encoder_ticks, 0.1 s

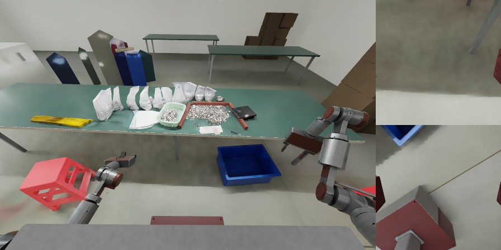R joints 137 -62 -74 -73 7 125 7, 487 -612 182, -1 -1 -100, -55 -83 1, 84. L joints -82 -89 103 -101 15 46 -20, 560 425 13, 74 1 -67, 2 -100 1, 84. Torso joints 84. Base. Camera 63 -1 816, 72 0 -69, 0 -100 0
3603,1342,1203,1217,2132,3473,2123,84,1117,1036,3218,900,2216,2574,1822,84,84,0,0,2048

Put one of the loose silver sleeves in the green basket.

3603,1342,1203,1217,2132,3473,2123,84,1117,1036,3218,900,2216,2574,1822,84,84,9,3,2056
